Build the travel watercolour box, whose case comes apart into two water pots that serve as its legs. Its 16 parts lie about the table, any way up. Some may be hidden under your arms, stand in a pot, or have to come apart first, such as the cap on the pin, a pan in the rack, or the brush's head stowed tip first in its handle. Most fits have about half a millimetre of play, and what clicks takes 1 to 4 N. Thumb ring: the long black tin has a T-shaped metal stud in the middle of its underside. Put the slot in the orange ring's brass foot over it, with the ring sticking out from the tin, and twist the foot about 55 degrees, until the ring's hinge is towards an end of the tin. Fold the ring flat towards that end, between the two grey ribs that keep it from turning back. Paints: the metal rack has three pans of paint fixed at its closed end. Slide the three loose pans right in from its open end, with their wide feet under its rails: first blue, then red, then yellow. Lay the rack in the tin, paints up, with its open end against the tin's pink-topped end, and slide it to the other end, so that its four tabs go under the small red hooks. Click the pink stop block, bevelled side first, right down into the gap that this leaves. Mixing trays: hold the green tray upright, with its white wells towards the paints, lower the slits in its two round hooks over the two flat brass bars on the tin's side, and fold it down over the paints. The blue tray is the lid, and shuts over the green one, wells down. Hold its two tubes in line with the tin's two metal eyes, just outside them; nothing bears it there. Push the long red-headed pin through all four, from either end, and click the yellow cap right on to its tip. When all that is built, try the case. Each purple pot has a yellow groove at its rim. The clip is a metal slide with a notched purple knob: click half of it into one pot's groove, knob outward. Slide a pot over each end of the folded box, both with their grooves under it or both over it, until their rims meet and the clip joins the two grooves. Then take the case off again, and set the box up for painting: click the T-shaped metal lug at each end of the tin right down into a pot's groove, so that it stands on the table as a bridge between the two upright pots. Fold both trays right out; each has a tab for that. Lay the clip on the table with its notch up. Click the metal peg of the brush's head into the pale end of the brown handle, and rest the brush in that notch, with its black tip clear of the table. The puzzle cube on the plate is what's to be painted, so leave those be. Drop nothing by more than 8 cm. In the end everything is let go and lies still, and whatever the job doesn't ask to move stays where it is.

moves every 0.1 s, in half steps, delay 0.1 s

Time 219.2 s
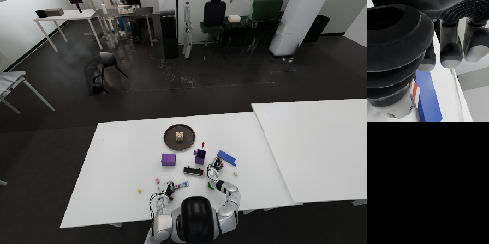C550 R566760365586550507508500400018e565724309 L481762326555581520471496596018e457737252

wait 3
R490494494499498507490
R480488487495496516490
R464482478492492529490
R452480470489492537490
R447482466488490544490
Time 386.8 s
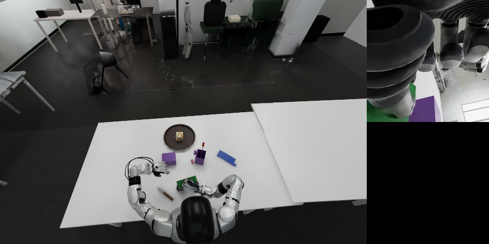C550 R502747333473543586596508525019e565707317 L465737339501600499595499531033e438705298

R507522488494500492500
R508522489494500492500
R508520489495498494500
R508520489495498494500
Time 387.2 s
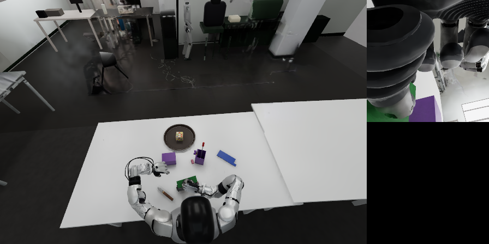C550 R502747333474543586596509525019e565707317 L465737339501600499595499531033e438705298

R508520489495498494500
R506520490494500492500
R506520490494500492500
R506520490494500492500
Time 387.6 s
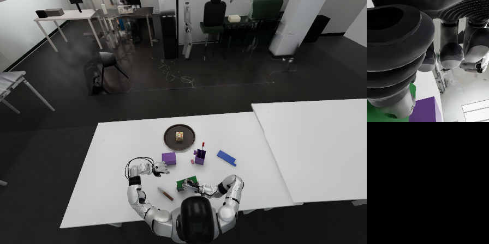C550 R502747333473543586596509526019e565707317 L465737339501600499595499531033e438705298

R506520490495500494500
R506520490495500494500
R506520490495500494500
R505514493498492496490
R502508495500484500490
R502510490503478501490
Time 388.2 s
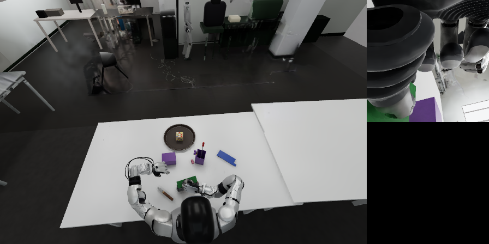C550 R502747332471543586596509528019e565706317 L465737339501600499595499531033e438705298

R505512487506476499490
R508512485508476498490
R509512482508476498490
R512512483510476497490e519508488
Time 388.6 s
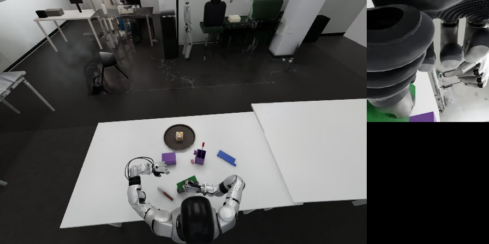C550 R502747331459539582591511541019e567706317 L465737339501600499595499531033e438705298

R512514483511476499490e518510487
R511512486511478499490
R511512486511478499490
R513514485511478499490
